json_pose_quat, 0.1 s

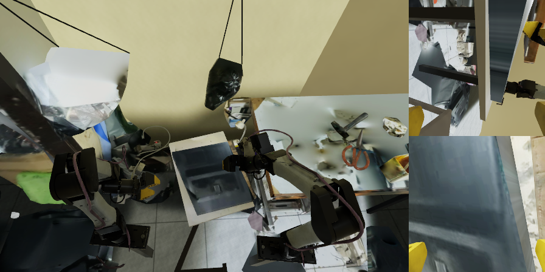R 285 -111 73, 21 54 -81, 24 -84 -49, 94. L 185 214 27, 18 -91 -38, 13 -36 93, 94. Camera -130 4 916, 55 2 -83, 8 -100 2
{"right": {"position": [0.285, -0.111, 0.073], "rotation": [0.273, -0.949, -0.086, -0.135], "gripper": 0.094}, "left": {"position": [0.185, 0.214, 0.027], "rotation": [0.558, 0.822, 0.105, 0.040], "gripper": 0.094}}

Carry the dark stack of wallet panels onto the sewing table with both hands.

{"right": {"position": [0.283, -0.097, 0.055], "rotation": [0.294, -0.942, -0.095, -0.135]}, "left": {"position": [0.183, 0.213, 0.027], "rotation": [0.559, 0.822, 0.104, 0.038]}}
